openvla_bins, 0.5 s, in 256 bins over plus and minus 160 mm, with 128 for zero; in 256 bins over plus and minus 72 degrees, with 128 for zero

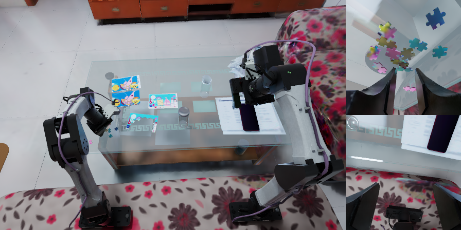R 270 -42 737, -8 9 99, 98 -16 9, 85. L -364 84 987, 15 47 87, 65 61 -45, 29. Camera 879, -1 -56 -83

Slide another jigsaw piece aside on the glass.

128 128 128 128 128 128 250 129 127 125 128 129 128 65
